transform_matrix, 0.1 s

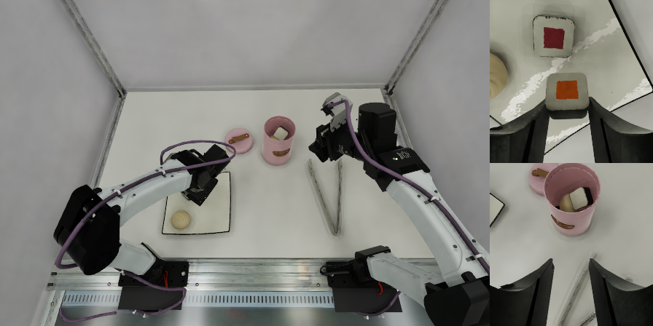R 306 -167 240, 68 54 -49, 62 -78 -1, 36. L 232 169 72, 30 30 -91, 84 -53 10, 39. Camera -104 12 846, 50 3 -87, 1 -100 -3
right matrix: 0.386 0.621 0.682 0.306 0.300 -0.784 0.543 -0.167 0.872 -0.005 -0.489 0.240; gripper: 0.036
left matrix: 0.454 0.839 0.299 0.232 0.792 -0.534 0.296 0.169 0.408 0.102 -0.907 0.072; gripper: 0.039

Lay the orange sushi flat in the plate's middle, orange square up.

right matrix: 0.385 0.621 0.683 0.306 0.300 -0.784 0.544 -0.167 0.873 -0.005 -0.488 0.240
left matrix: 0.446 0.784 0.432 0.225 0.623 -0.619 0.479 0.185 0.643 0.055 -0.764 0.064; gripper: 0.020
